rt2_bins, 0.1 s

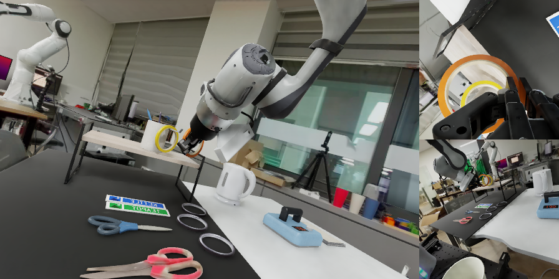R 618 161 214, 79 -10 -61, -38 70 -61, 11. Camera 50 397 264, 88 -47 0, -44 -84 30

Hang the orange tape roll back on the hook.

0 138 133 128 128 127 128 254
